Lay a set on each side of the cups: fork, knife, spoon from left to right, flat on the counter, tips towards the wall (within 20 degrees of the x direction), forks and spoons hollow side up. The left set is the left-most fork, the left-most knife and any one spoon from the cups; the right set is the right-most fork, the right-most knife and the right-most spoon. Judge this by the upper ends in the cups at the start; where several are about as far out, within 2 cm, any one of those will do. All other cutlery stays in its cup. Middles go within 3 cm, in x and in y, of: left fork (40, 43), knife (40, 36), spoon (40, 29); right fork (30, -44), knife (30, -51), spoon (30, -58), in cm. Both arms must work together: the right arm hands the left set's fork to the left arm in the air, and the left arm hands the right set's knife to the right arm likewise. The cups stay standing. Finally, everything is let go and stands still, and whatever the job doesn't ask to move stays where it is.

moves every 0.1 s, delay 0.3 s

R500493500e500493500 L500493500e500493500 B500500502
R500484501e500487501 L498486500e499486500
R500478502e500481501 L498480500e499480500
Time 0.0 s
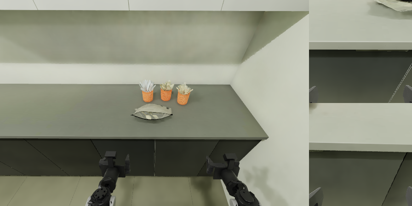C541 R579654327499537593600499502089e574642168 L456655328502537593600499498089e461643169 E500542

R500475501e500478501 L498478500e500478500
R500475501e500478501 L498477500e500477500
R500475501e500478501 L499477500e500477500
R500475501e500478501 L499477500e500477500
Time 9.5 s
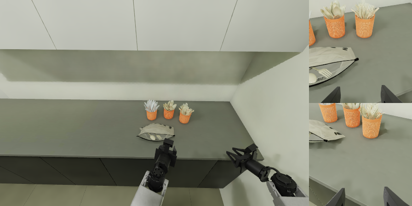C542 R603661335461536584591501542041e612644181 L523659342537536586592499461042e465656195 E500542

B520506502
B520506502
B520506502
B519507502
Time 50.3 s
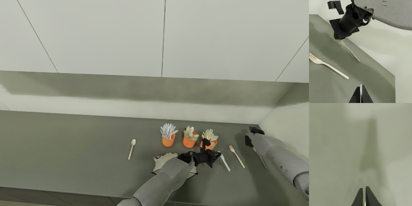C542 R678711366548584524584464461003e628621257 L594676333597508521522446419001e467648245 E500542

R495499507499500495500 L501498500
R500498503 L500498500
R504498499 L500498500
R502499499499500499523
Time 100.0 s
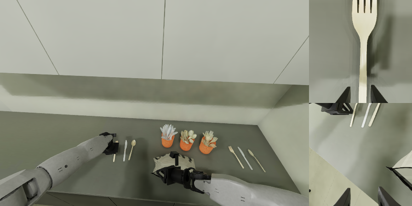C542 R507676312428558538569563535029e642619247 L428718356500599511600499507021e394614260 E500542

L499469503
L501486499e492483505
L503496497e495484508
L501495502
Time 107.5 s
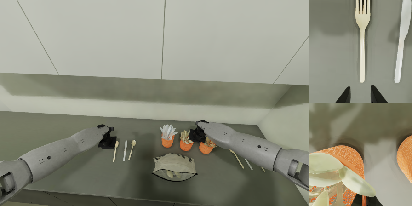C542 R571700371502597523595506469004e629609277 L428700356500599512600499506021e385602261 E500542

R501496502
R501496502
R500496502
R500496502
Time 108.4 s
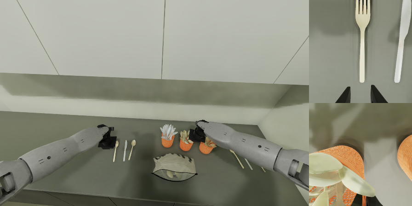C542 R570699371502597523595506469004e629608277 L428700356500599512600499506021e385602261 E500542

R499498500
R500498500
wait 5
R500498502500498500500
R500498504500495500500
R500498508500489500500
R501496513501485499500
R501493518501483499500
R501493519501482499500
R499493519501481500500
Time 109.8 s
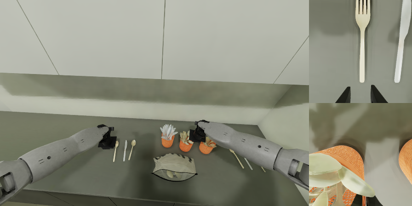C542 R570700372499598522598506479004e629608277 L428700356500599512600499506021e385602261 E500542

R499492519501481500500
R500492519501482500500
R501492520501482499500
R500493520501482499500e491479520
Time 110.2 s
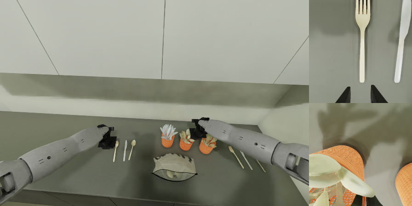C542 R571700376494597522600506502004e628605280 L428700356500599512600499506021e385602261 E500542

R499492521502482499500e490479520
R500492522502482499500
R500494519501482500500
R500493518501483499500
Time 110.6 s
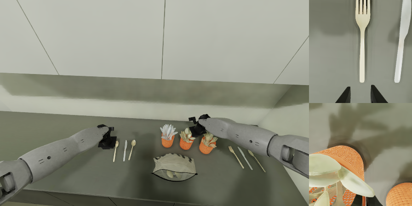C542 R570700382487597518595507531004e625599287 L428700356500599512600499506021e385602261 E500542

R500494517502484499500e486498509
R499496514502490499500e489506503
R498501507501495500500
R499509496
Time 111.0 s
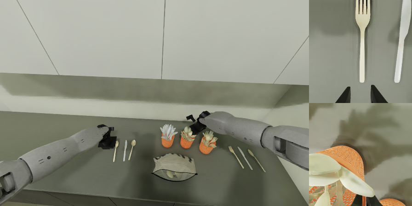C542 R571700387483597515584506554004e621595292 L428700356500599512600499506021e385602261 E500542

R499509493
R499504497e498509495
R498501499e498509495
R499504496
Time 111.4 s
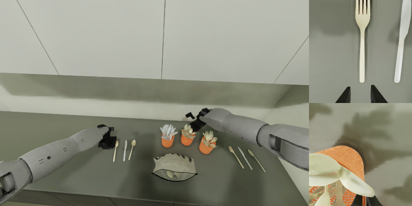C542 R571699391483597516580504560004e618595294 L428700356500599512600499506021e385602261 E500542

R501505494
R500501498499500500514
R500498501500500500514
R500498501500500500510
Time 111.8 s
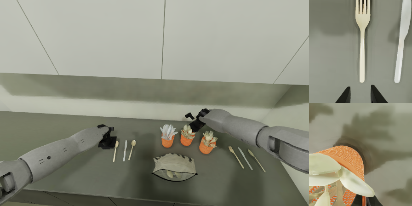C542 R570700391482597516579505561004e618597293 L428700356500599512600499506021e385602261 E500542

hold
hold
hold
hold
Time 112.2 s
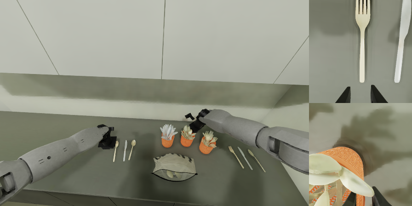C542 R570700391482597515580505560017e617598292 L428700356500599512600499506021e385602261 E500542

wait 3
R501496500
R501492499
R503485499
R504478499
R509469500
R510461501
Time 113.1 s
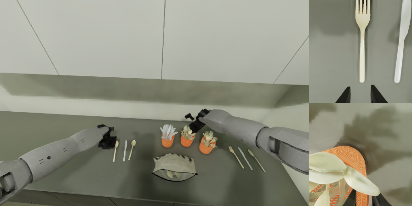C542 R569699389482597514579506561017e618598292 L428700356500599512600499506021e385602261 E500542

R512451501
R515447499
R520449491
R525453486
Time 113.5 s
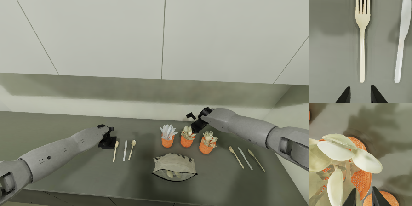C542 R571691386482598512579507561017e625594289 L428700356500599512600499506021e385602261 E500542

R523462488
R519469494
R510480501
R501487503
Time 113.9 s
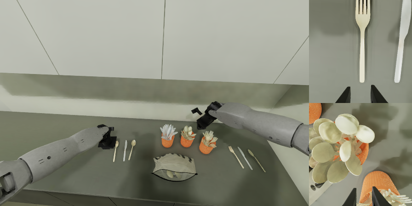C542 R577676380481597513579507561017e637585285 L428700356500599512600499506021e385602261 E500542

R499493503
R499494502
R499494503
R500495503
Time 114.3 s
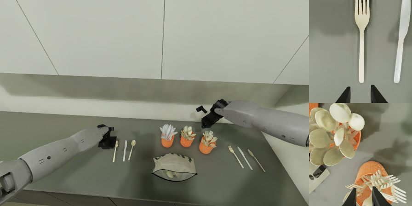C542 R581671379482597514580506560017e642580283 L428700356500599512600499506021e385602261 E500542

R501497502
hold
hold
hold
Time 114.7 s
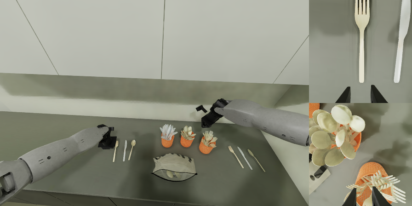C542 R581670380482597515579506560017e642579283 L428700356500599512600499506021e385602261 E500542

hold
hold
hold
hold
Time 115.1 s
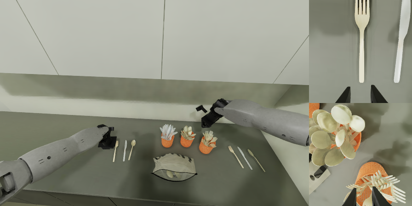C542 R581670380482597515579506560017e642579283 L428700356500599512600499506021e385602261 E500542

hold
hold
hold
hold
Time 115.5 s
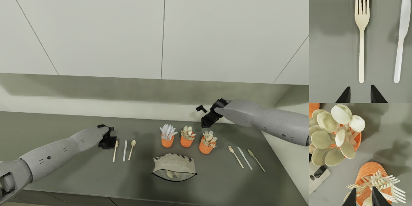C542 R581670380482597515579506560017e642579283 L428700356500599512600499506021e385602261 E500542

hold
hold
hold
hold
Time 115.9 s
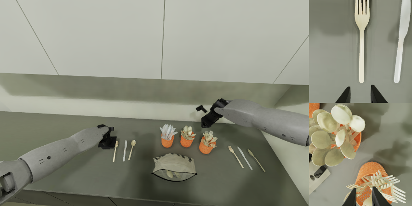C542 R581670380482597515579506560017e642579283 L428700356500599512600499506021e385602261 E500542

done
